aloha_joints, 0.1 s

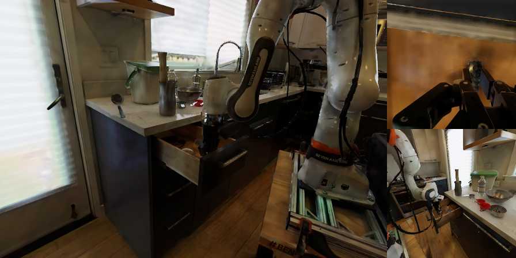R joints -2 13 11 -153 -17 168 32, 405 85 -133, 2 -1 -100, 13 99 0, 16. Camera 135 741 267, 44 -83 -35, -87 -49 6
[-0.037, 0.233, 0.191, -2.667, -0.295, 2.933, 0.565, 0.18]

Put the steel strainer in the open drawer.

[-0.019, 0.254, 0.173, -2.650, -0.309, 2.938, 0.574, 0.00]
